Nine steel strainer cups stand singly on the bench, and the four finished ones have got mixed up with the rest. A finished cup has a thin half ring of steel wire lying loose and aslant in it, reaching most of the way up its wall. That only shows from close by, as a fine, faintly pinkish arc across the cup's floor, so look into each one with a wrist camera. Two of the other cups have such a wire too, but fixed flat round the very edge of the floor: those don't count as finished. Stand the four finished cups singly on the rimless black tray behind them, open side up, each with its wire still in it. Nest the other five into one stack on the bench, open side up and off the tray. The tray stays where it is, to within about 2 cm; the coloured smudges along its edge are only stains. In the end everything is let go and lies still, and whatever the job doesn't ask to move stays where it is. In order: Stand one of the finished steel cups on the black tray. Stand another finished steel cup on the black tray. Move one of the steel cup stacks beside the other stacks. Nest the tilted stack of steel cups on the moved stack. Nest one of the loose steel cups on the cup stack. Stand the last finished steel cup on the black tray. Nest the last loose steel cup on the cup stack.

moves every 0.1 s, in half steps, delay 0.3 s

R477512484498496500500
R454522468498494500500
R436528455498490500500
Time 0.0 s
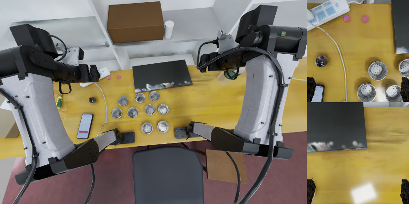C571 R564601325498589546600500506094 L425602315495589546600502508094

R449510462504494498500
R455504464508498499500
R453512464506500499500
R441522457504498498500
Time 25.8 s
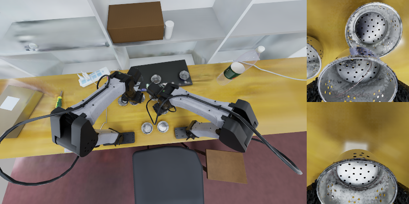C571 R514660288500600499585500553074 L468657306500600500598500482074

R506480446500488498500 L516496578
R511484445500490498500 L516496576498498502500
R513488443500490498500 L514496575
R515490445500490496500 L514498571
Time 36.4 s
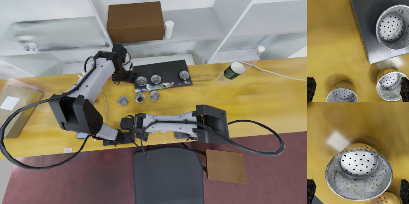C571 R488666260502600499538500592093 L457645334503598519599500484094

R502528504
R500526504
R498520504
R498514504
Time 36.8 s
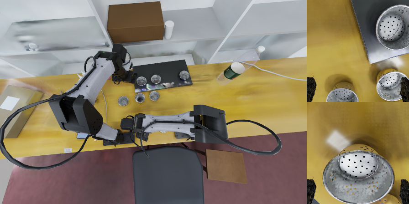C571 R488668260503600499538500593093 L457645334503598519599500484094

R500512504
R502510504
R502510504
R502510504
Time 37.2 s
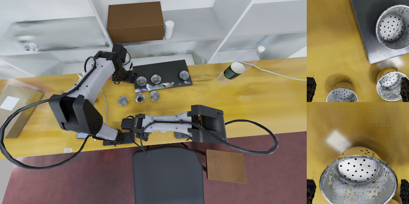C571 R488670260503600499538500593093 L457645334503598519599500484094

R500506504
R500504504
R498502504
hold
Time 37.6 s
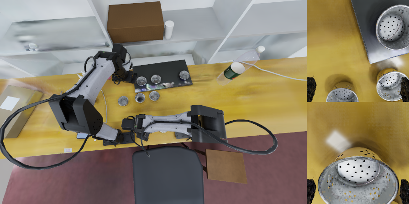C571 R488671260502600499538500593093 L457645334503598519599500484094

hold
hold
hold
R502500500500500500494
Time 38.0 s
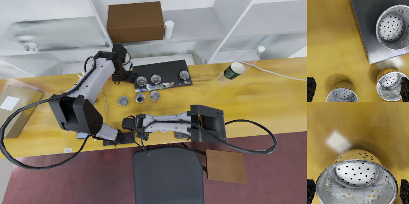C571 R488671260502600499538500593093 L457645334503598519599500484094

R502500500500500500494
R502500500500500500488
R500498500500500500488
R500498500500500500488
R500498500500500500488
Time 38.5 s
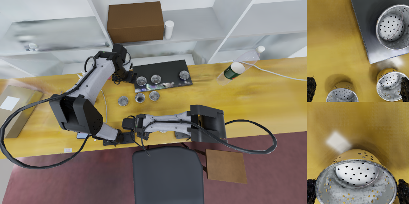C571 R488671260502600499538500593086 L457646334503598518599500484094

R500498500500500500488
R500498500500500500494
R500498500500500500494
R500468500500500500494
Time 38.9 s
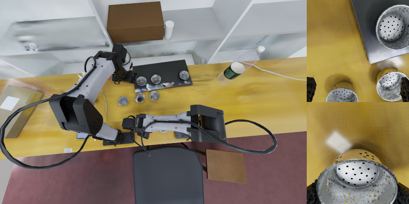C571 R488671260502600499538500593074 L457646334503598518599500484094

R500438500500500500504
R500410500
R498410500
R504404498500506502500
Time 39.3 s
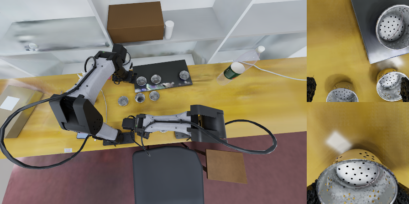C571 R488671260503600499538500593074 L457646334503598518599500484094

R514402497500510498500
R514400497500514498500
R514392497500518498500
R518390498500522498500
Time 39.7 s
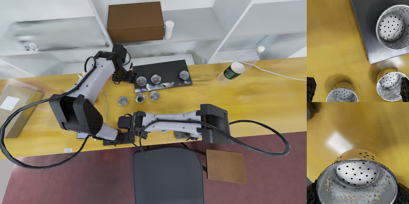C571 R486660260501600499538500592074 L457646334503598518599500484094

R522394498498522496500
R536396497498522496500 L513512483496504502500
R550398498498524496500 L527522466492508503500
R554408497500522496500 L534528457490510503500
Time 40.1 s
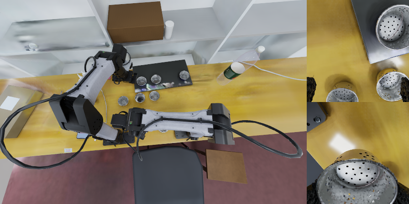C571 R484646261500600500543500590074 L457646334503598518599500484094

R575440496500522496500 L540532449488512503500
R593472498500522496500 L540528449490512503500
R600496498498522496500 L538522453492510503500
R598516500498522496500 L538522453492510503500
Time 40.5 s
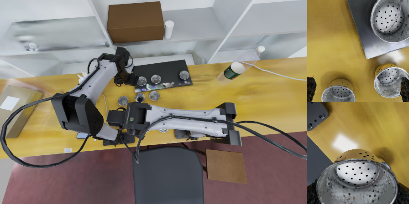C571 R488634261500600500551500586074 L460649330503599514598500480094

R588528499500522498500 L540520453494508503500
R576534498500520500500 L536520453494508503500
R548542500502520504500 L536520455494506503500
R522546502501518508500 L531518462496504502500
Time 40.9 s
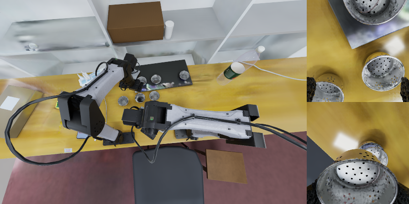C571 R502634261502600499558499581074 L466654322502600506596500472094

R508548503501516508500 L529516468498504502500
R500542502501516510500 L524514472498502502500
R494528501501514512500 L520510478
R490520501501510512500 L513516487
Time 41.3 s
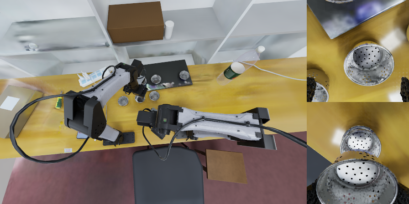C571 R513642261506600499564497577074 L471659315500600500594500466094

R488516501501508512500 L507520493
R490514499501506510500 L506520497
R492512499501506510500 L506520499
R492510499501506508500 L506522499
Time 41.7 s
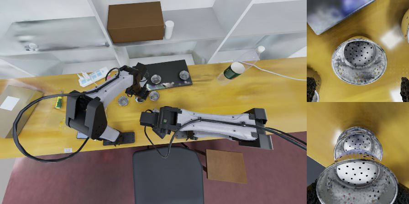C571 R514649261506600499567497574074 L474661313499600498593500464094

R492512499501506508500 L506524497
R492510499501504508500 L504524496
R494506498501504508500 L504518496
R494500498500504506500 L504512496
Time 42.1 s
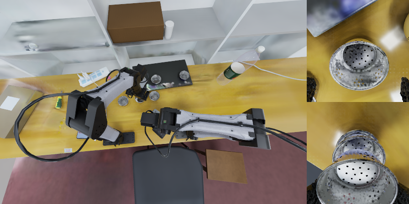C571 R513652261504600499567498574074 L474663313500600499593500464094

R494496498500504506500 L504508496
R494494498500504506500 L504508494
R494494498500504506500 L504506494
R494494498500504506500 L502502496
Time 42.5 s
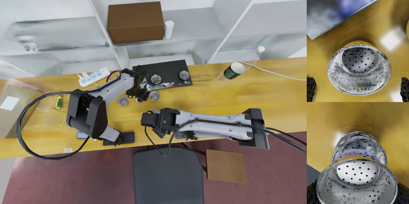C571 R513653261504600499568498574074 L474665313500600500593500464094

R496494498500504506500
R496496498
hold
hold
